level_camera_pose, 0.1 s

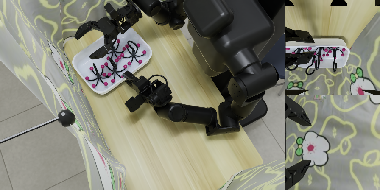R -256 1034 589, -79 23 -56, -57 2 82, 108. L -71 1219 551, -49 64 59, -40 -77 50, 30. Camera 1316, 0 93 36, 100 0 0
R436759397421523444443502582108 L482805388451564559460423550030

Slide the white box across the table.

R435759398420524444443501582108 L479809391452564559459424550024
